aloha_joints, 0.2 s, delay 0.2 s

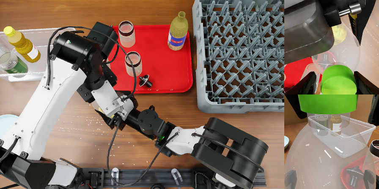R joints 58 102 30 66 2 -1, 236 133 152, 53 84 -11, 85 -53 0, 77. L joints -24 92 94 -93 0 116, 244 137 227, -1 0 -100, -63 78 1, 45. Camera 18 5 889, 31 1 -95, -1 -100 -2
[-0.414, 1.610, 1.647, -1.618, -0.008, 2.028, 0.48, 1.013, 1.776, 0.524, 1.151, 0.027, -0.013, 0.82]

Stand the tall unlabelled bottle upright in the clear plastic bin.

[-0.416, 1.604, 1.643, -1.614, -0.012, 2.008, 0.64, 1.011, 1.781, 0.518, 1.149, 0.015, -0.018, 1.00]
